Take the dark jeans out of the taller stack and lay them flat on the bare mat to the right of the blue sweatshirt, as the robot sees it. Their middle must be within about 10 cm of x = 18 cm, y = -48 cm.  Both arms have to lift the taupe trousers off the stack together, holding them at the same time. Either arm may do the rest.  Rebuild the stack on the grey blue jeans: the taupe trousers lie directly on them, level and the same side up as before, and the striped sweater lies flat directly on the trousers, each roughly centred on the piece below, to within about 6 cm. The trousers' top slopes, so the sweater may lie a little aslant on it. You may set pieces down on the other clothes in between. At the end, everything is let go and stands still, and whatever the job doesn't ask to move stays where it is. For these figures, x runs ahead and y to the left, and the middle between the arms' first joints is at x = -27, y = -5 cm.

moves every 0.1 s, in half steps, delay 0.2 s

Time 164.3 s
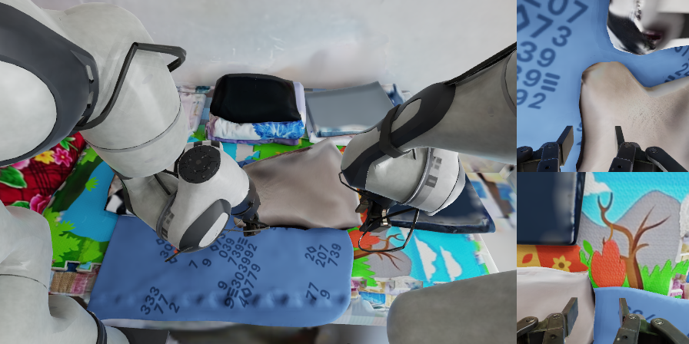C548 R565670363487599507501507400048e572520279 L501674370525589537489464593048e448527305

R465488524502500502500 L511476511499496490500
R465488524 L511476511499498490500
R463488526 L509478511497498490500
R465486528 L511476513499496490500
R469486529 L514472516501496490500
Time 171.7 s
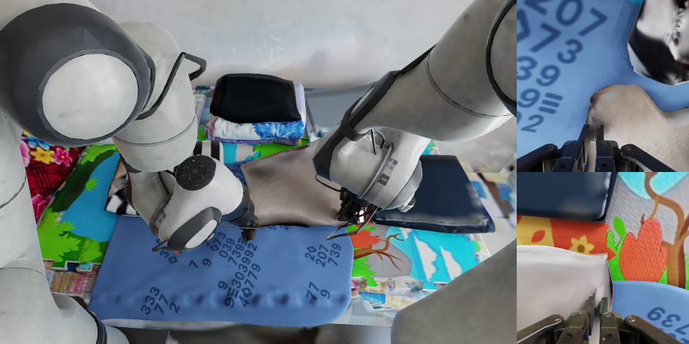C548 R557680373485598510509511401010e568523299 L499684372526590534481470594012e454532315

R496418520 L494408538503496490490
R496416520504502502491 L494406538505496490490
R496416518 L496404540505496490490
R496420518 L495406542507498493490
R496424518504502500491 L495406546507498493490
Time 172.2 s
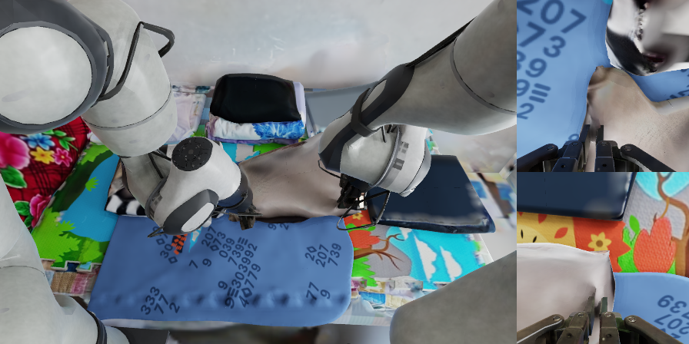C548 R556671379485598510509511401010e570521294 L498677376527591533481471594011e446528313

R496426520 L495408550507498495490
R496428522504502500491 L494408554509498495490
R495428524 L496410558509498495490
R496428522504502500491 L496410560509498495490
R496428522 L496410560510500497490
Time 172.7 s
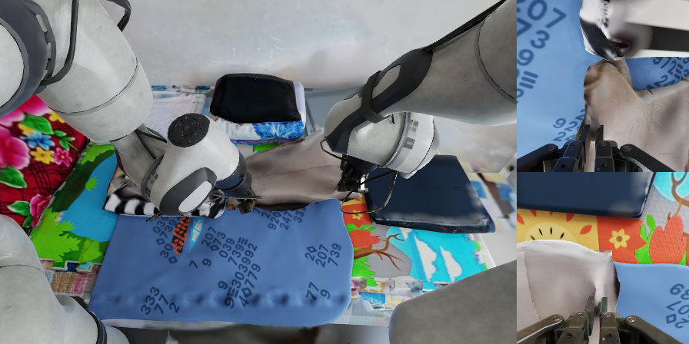C548 R556662385483598512509514401010e571520288 L498667380527590534480471594011e437524308

R498428522504502498491 L496410560510500497490
R498426522504502498491 L495408562511500495490
R498426522504502498491 L495408564511498495490
R497426524504502498491 L497406564511498495490
R499424526504502498491 L497406566511498495490
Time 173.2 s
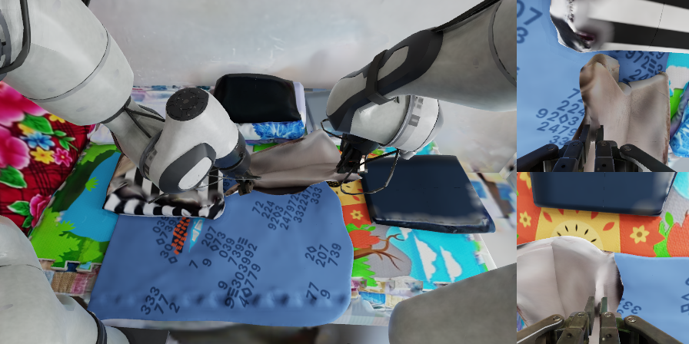C548 R555653392482597516508517402010e572520286 L497658388526590535480469593010e431522304

R499424530504502498491 L496406570511498495490
R496422534504502498491 L494404574511498495490
R496422536506504499491 L494404578511498495490
R498422540506504499491 L493404580511498493490
R497422542504504498491 L493404580509496493490
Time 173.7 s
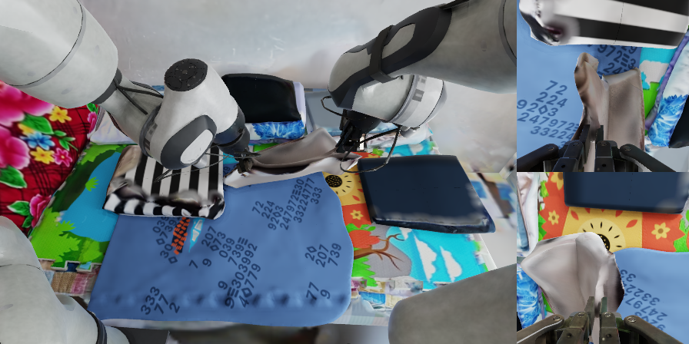C548 R554643401481596520507522403009e572520285 L496648397525589538479466592010e427521302

R497422544504502496491 L495404580509496493490
R499424548504502496491 L495402582509496493490
R499426550504502498491 L495400584509496493490
R496428554504502498491 L495400584509494493490
R498430556504502498491 L495398584509494493490
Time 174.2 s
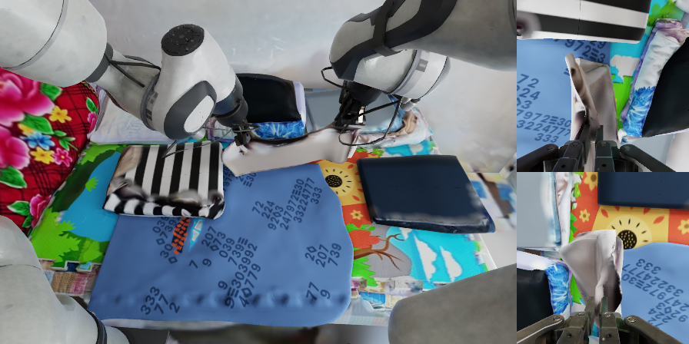C548 R553630412480594527506528404009e572520285 L495637409524587542479463590010e425521301

R500428558504504498491 L497398586509496493490
R508428555504504498491 L505400583509496493490
R518428552504506496491 L515400584511498493490
R535432546504506496491 L532404580511500493490
R548436541504508496491 L544410579513500493490
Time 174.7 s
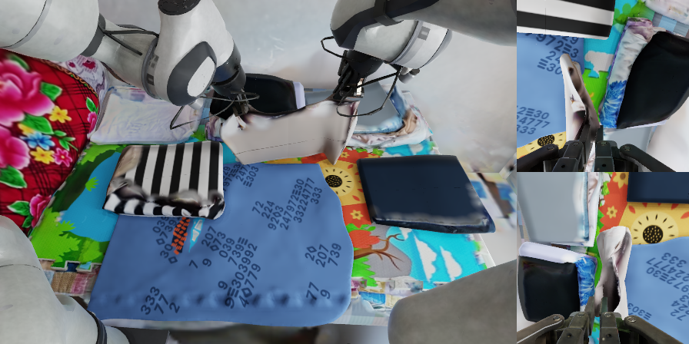C548 R551618424479592532504534406010e572520288 L494624421524586545478460589010e425521302

R563442533502508496491 L560418575513502495490
R573446528502508496491 L571422572513502495490
R586452519500510496491 L583428565511502495491
R595454514501508494491 L592432560511502495491
R574466508501504494491 L573444548507500493491
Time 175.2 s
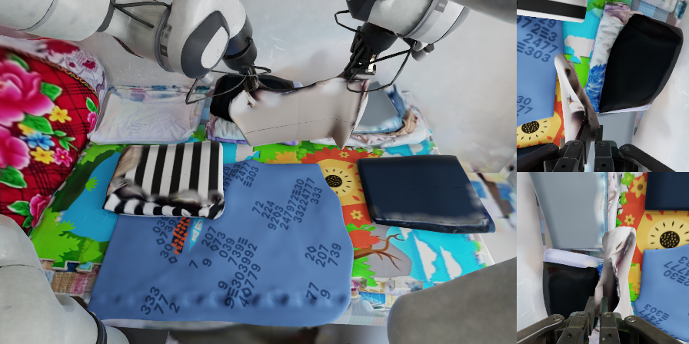C548 R559608431479591537499538407010e572521290 L501614429525584548479456587010e428522304

R576466504501504494491 L575446546507500493491
R580464503501504494491 L580444545507500493491
R566468501501504494491 L564446541507500493491
R574464502501504494491 L574442542507500493491
R582462501501504494491 L582440545509500493491
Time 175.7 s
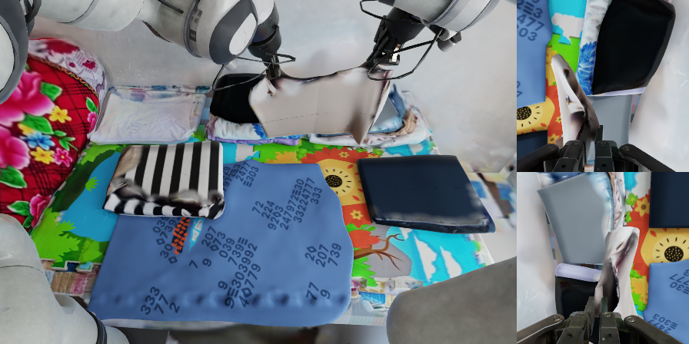C548 R572603434481590539494539408009e574521290 L514609434526583550483453587010e435524308

R568466499501502494491 L568444540507500493491
R576464500501504494491 L576442542509500491491
R582462501500504496491 L582440545509500491491
R566466499 L566446541507498491491e527518529
R572466506500504496491 L573446546507498493491e532522536
